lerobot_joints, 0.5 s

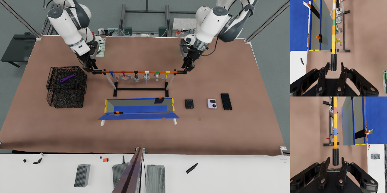R joints 49 -26 -22 -140 -12 133 -57, 452 -318 345, 25 15 -96, 97 -2 25, 46. L joints -61 -29 32 -141 19 133 49, 439 292 348, 26 -18 -95, -96 0 -27, 46. Camera 868 27 1050, -31 0 -95, -1 100 0
{"right_j1.pos": 49.0, "right_j2.pos": -25.5, "right_j3.pos": -22.4, "right_j4.pos": -139.6, "right_j5.pos": -11.8, "right_j6.pos": 133.1, "right_j7.pos": -57.1, "right_grip.pos": 53, "left_j1.pos": -61.3, "left_j2.pos": -28.6, "left_j3.pos": 32.3, "left_j4.pos": -140.6, "left_j5.pos": 18.8, "left_j6.pos": 133.1, "left_j7.pos": 48.5, "left_grip.pos": 53}

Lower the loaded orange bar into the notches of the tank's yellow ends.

{"right_j1.pos": 49.6, "right_j2.pos": -24.6, "right_j3.pos": -23.5, "right_j4.pos": -141.5, "right_j5.pos": -11.3, "right_j6.pos": 137.0, "right_j7.pos": -59.3, "right_grip.pos": 43, "left_j1.pos": -62.3, "left_j2.pos": -24.6, "left_j3.pos": 34.1, "left_j4.pos": -140.2, "left_j5.pos": 17.6, "left_j6.pos": 136.7, "left_j7.pos": 49.2, "left_grip.pos": 44}
